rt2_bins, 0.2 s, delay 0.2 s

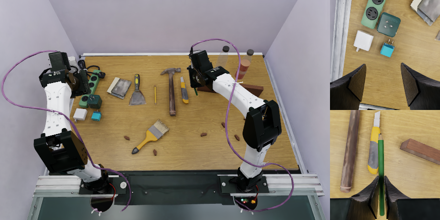R 443 -104 154, 67 14 -73, 21 -98 1, 8. L 353 403 201, 54 15 -83, 27 -96 0, 57. Camera -163 35 942, 50 0 -87, -1 -100 0

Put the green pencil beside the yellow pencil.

0 140 163 106 128 126 119 255 128 128 128 128 128 128 81
